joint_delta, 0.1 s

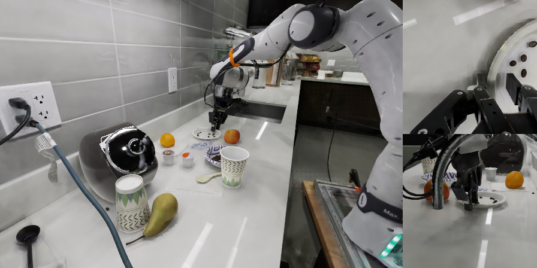R joints -45 42 1 -86 16 124 -24, 532 -454 17, 13 22 -97, 48 84 25, 33. Camera 359 491 401, 23 -89 -40, -96 -27 3

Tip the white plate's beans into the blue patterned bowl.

R501500497501500499499501
